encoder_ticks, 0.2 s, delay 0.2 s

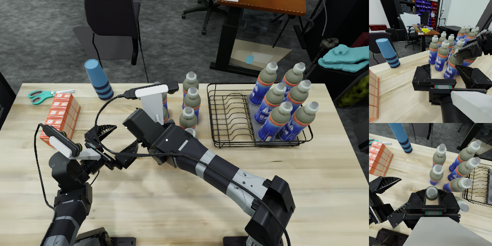R joints 52 104 95 -46 26 29, 354 82 211, 67 16 -73, 25 -97 2, 38. L joints 16 61 19 31 51 6, 332 188 199, 81 -58 -13, -58 -81 6, 93. Camera -2 -5 848, 50 -2 -86, -1 -100 1
2645,3226,3133,1527,2342,2380,38,2227,2745,2264,2398,2628,2114,93

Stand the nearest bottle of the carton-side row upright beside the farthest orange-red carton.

2608,3238,3299,1465,2186,2177,0,2226,2787,2306,2401,2687,2146,93
